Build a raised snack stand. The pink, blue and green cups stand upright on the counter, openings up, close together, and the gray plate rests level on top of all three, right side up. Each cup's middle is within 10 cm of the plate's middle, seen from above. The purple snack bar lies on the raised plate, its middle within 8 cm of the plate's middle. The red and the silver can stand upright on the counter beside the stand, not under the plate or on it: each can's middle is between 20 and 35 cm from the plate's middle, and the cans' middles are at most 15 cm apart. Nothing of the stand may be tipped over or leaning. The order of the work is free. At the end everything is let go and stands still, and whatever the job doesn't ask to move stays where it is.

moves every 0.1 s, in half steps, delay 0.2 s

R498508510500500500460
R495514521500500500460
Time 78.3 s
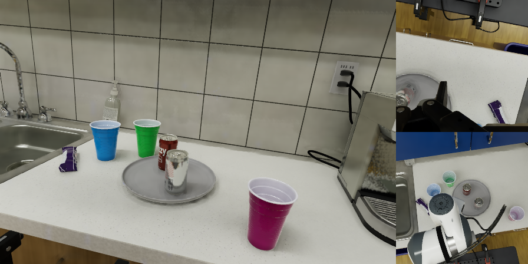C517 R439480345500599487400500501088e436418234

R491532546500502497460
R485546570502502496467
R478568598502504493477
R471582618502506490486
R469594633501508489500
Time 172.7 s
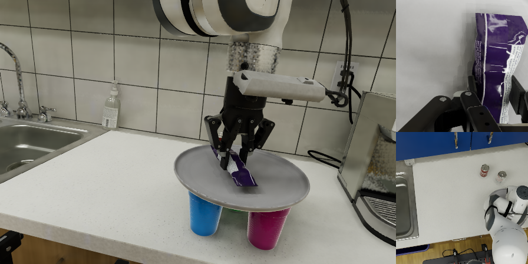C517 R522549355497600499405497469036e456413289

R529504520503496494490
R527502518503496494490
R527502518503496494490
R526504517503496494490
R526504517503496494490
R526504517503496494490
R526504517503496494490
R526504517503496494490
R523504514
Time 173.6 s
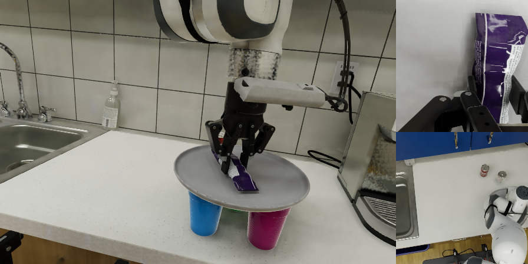C517 R523550356498600499405498468036e456413291

R518506508
R511506503
R507504502
R506502500
R504500502
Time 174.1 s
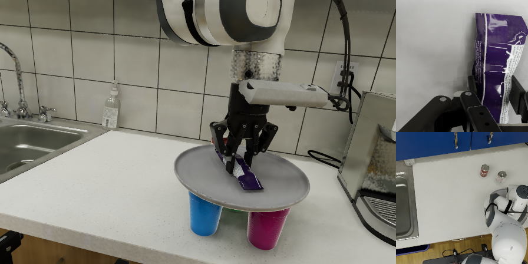C517 R525551358500600500406500467036e457414293

hold
hold
R503500500500500500518
R503500500500500500518
R501500501500500500518
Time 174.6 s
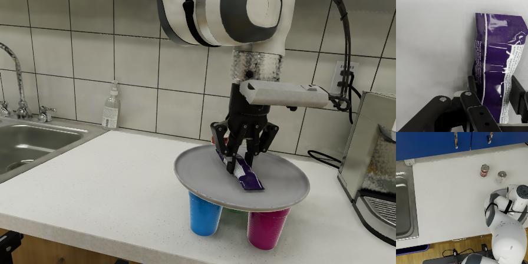C517 R526551358500600500406500467036e457414293

R500500500500500500512
R500488500500500500536
R500478500499500501533
R499446499499500501533
R496416496499500501525
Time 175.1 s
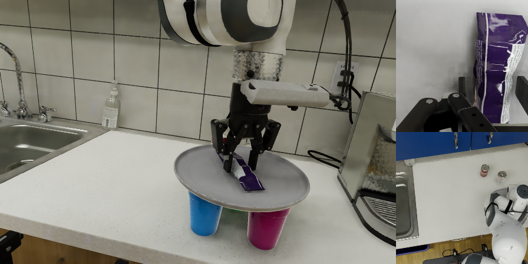C517 R526550358500600500406500467058e457414293

R492390491499500501517
R489374488497502500508
R487392485
R487414482
R488450481
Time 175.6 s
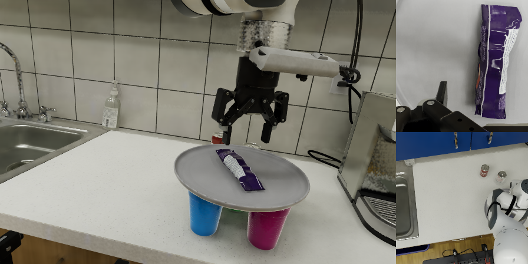C517 R528537360500600502406500466087e455412287

R490476482494502500500
R492490483494502500500
R492496483492502500500
R492496483492502500500
R492496483493502498500
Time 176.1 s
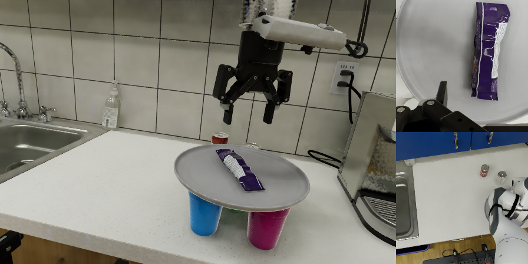C517 R527529360500600503406501466087e452411281

R494494484493502498500
R494494484493504498500
R494494484494504500500
R494494484494504500500
R494494484494502500500
R494494484494502500500
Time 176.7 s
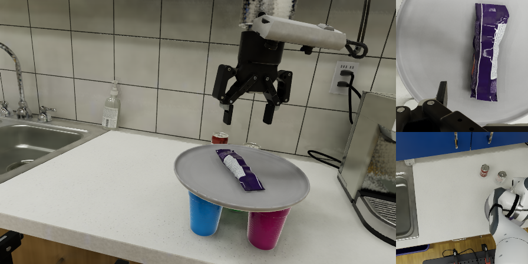C517 R527529360499600503406500466087e452411281

R494494484494502500500
R494494484494502500500
R494494484494502500500
R494494487494502500500
R495494491
R496494496
R497496497
hold
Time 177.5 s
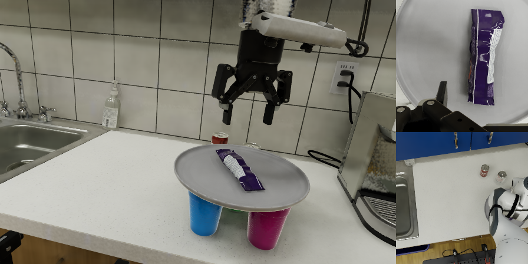C517 R526528358499600500406499467087e452410280

hold
hold
hold
hold
hold
hold
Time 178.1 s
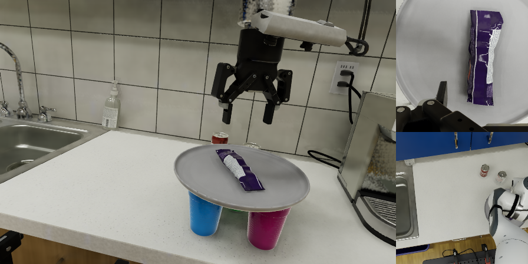C517 R526528358499600500406499467087e452410280

hold
hold
hold
hold
hold
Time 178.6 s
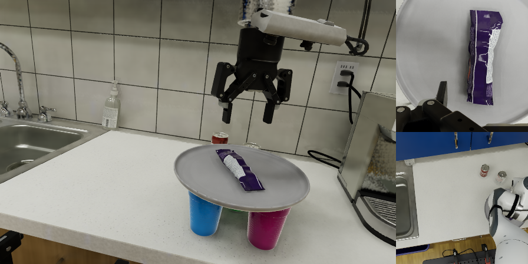C517 R526528358499600500406499467087e452410280

hold
hold
hold
hold
hold
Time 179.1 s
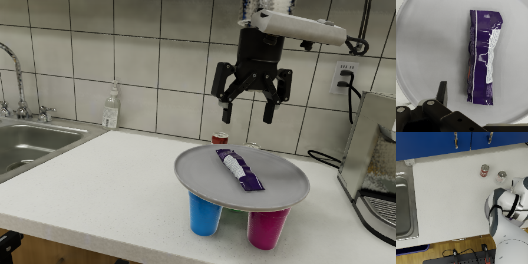C517 R526528358499600500406499467087e452410280

hold
hold
hold
hold
hold
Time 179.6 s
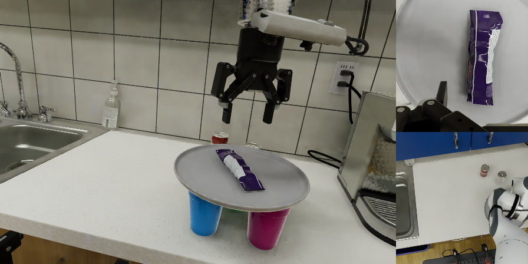C517 R526528358499600500406499467087e452410280

done
